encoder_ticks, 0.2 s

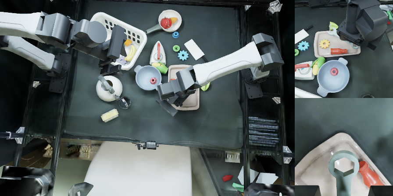R joints 6 115 89 -65 0 -32, -79 -132 67, 0 -1 -100, 65 76 -1, 17. L joints -1 74 77 -46 0 -1, -43 125 257, -9 -74 -67, -99 11 1, 73. Camera -305 21 937, 20 1 -98, 3 -100 -1
2112,3354,3059,1310,2045,1685,17,2039,2885,2928,1526,2045,2038,73

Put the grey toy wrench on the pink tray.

2106,3367,3040,1330,2043,1684,0,2039,2885,2928,1526,2045,2038,73
